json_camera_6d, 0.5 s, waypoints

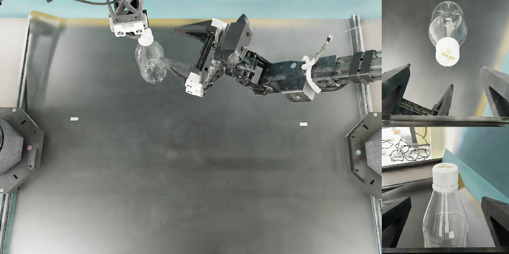R -39 -166 697, -93 -35 11, 36 -90 25, 66. L -108 -201 632, -2 28 96, -14 -95 28, 67. Camera 823, -1 -27 -96
{"right": {"position": [-0.039, -0.166, 0.697], "rotation": [-0.015, -0.269, -0.963, 0.364, -0.899, 0.246], "gripper": 0.066}, "left": {"position": [-0.108, -0.201, 0.632], "rotation": [-0.990, 0.126, -0.062, -0.139, -0.950, 0.278], "gripper": 0.067}}

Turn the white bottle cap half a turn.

{"done": true}
